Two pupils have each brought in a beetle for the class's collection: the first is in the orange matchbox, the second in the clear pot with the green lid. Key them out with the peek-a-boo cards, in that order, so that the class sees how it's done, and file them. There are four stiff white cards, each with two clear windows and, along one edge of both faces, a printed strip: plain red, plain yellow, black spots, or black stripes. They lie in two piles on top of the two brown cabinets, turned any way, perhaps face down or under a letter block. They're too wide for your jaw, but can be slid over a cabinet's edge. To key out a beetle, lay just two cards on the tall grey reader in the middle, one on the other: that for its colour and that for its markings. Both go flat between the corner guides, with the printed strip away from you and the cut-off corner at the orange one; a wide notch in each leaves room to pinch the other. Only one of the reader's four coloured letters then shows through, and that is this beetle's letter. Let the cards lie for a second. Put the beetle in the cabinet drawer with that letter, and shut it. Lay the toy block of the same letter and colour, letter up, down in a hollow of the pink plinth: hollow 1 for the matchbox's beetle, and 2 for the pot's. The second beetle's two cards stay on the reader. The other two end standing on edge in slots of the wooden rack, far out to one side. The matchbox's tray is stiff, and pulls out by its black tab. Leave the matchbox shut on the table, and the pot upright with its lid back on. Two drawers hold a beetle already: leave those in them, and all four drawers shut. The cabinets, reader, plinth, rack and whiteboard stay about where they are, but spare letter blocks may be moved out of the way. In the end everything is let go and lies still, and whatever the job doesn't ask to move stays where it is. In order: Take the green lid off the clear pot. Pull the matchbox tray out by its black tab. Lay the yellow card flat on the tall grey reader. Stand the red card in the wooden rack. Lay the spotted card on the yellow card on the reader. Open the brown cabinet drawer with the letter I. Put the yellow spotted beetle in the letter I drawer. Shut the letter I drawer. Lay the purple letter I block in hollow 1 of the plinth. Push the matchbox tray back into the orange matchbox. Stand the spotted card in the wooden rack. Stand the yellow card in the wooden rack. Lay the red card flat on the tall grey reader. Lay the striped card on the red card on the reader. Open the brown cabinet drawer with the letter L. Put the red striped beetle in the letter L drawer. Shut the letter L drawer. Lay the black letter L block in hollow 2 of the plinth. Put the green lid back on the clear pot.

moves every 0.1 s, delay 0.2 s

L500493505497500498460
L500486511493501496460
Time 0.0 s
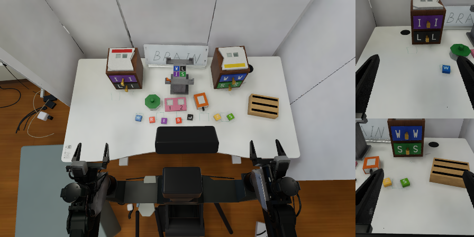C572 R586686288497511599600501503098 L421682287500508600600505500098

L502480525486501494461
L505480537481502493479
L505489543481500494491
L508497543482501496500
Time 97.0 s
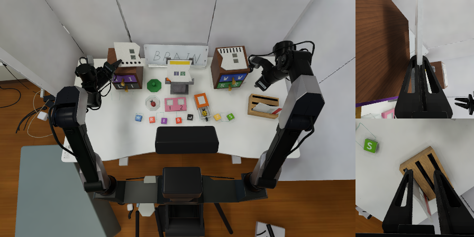C572 R591693355487597522570494571028 L438691386554519582543410493005

R468486506502508508500 L525476496511499510496
R468485504501508507500 L526475495512499510496
R466484503501509509500 L525475495512499512496
R468485503501507508500 L525474494512500510496
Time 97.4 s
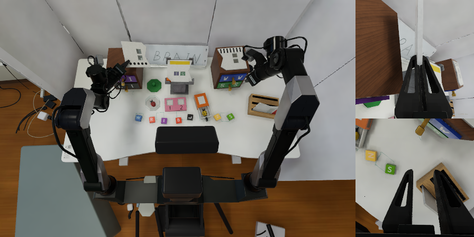C572 R579688358480594526581501559028 L447690384548521585558420487005

R469485502500508508500 L524473493512499510496
R465484500500509510500 L524474492512498511496
R468485499500507509500 L524474492511500509496
R468484497499507509500 L524474490512500509496
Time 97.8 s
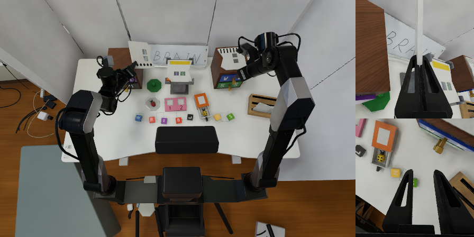C572 R565682359471591530588513545028 L457689381541522589574435483005

R466482497498508511500 L523474489512498511496
R468484496498506510500 L523475489511499509496
R470485494498506509500 L523473488511500508496
R468484492496507510500 L522473488512499510496
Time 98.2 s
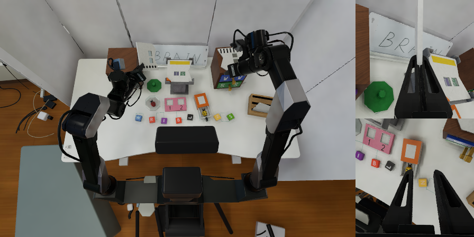C572 R554677359463588531590525535028 L464687378536522591583448480005

R470484492497506509500 L521473488511499508496
R471483491497506509500 L521473487511499508496
R468482489495507511500 L520473486511498510496
R471484490496505510500 L519474487510499507496
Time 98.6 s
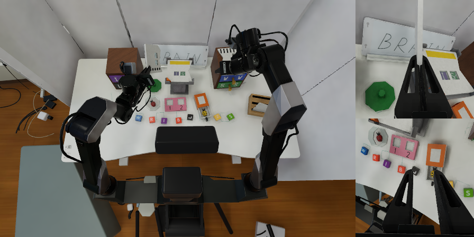C572 R543671356456584531589539523028 L472685373530521593591465478005

R472484488496504509500 L519473486510499507496
R470483486494506510500 L518474485511498509496
R472483486495504510500 L518474486510499507496
R475496492496502507500 L520475485510498509496
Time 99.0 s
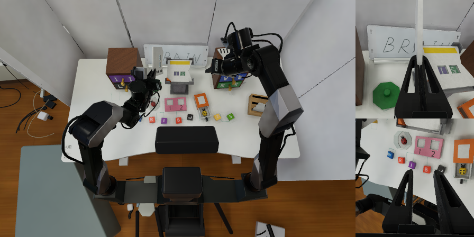C572 R532665352447579530584553510028 L478683368524519595596484479005

R475506498497503505500 L521474483511497512496
R483507498498501502500 L526474480511498512496
R494505497 L526475480510497512496
R499501499 L526477481509496513496
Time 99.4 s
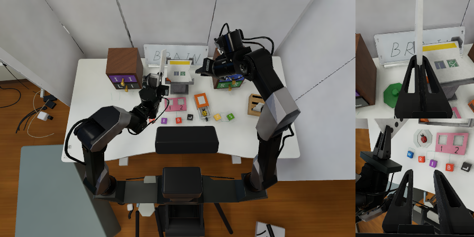C572 R522663350441575528579561503028 L485680361517515597598507482005

L527478481509496513496
L529481483508496512496
L530484484507496512496
L529488488506496510496
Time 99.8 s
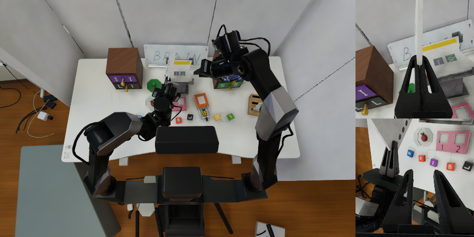C572 R521664349441576528579561503028 L494677354507510599593534490005

L526490491505496507496
L521492494504497505496
L515491496504498502496
L511491499503498500496
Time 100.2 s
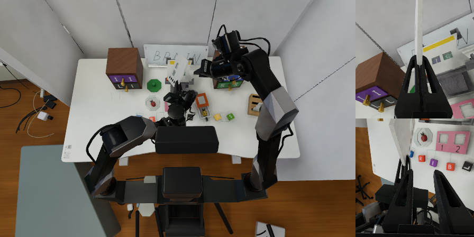C572 R521664349441576528579561503028 L504676349499506600585553498005

L509491500503498499496
L509491500503499500496
L508491500503499499496
L507490500503498498496
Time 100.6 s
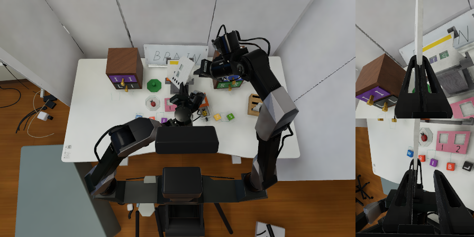C572 R521664349441576528579561503028 L508678348497505600580559500005

L506489500503498498496
L506489500503499498496
L503489501503499497496
L501488501503499496496
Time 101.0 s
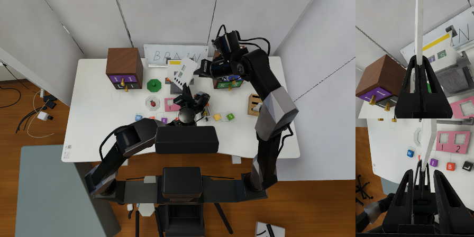C572 R521664349441576528579561503028 L511679348495504600577563502005

L499487501502499495496
L499485501502500495496
L499484501503500495496
L498483500503499494496
